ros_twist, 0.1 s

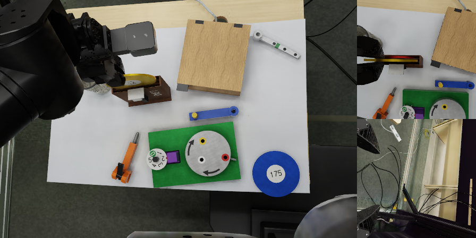R 486 -335 195, 79 22 -57, 27 -96 0, 92. L 311 462 233, 1 0 -100, -99 -14 -1, 5. Camera 147 216 865, 10 17 -98, 3 -99 -17

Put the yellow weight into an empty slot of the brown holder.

right_twist: {linear: {x: 0.000, y: 0.000, z: 0.000}, angular: {x: 0.00, y: 0.00, z: 0.00}}
right_gripper: {position: 0.092}
left_twist: {linear: {x: -0.001, y: -0.004, z: -0.129}, angular: {x: 0.00, y: 0.00, z: 0.00}}
left_gripper: {position: 0.000}
